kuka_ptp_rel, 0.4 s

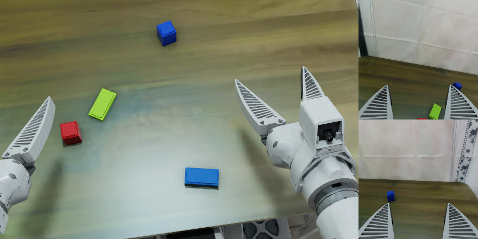R joints -137 -1 -11 -156 -9 -23 -1, 360 -162 173, 91 7 -41, 7 -100 -1, 103. L joints 138 -3 -20 -161 -25 31 -12, 353 250 202, 90 -14 -41, -5 -97 22, 108. Camera 37 39 882, 37 -5 -93, -15 -99 0

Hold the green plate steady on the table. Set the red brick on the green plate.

R: PTP_REL {A1 4.71, A2 -1.63, A3 -3.82, A4 4.77, A5 -2.36, A6 -0.55, A7 0.00}
R: GRIP(97.8)
L: PTP_REL {A1 -1.39, A2 3.67, A3 -2.06, A4 2.39, A5 0.25, A6 0.72, A7 -2.40}
L: GRIP(108.8)
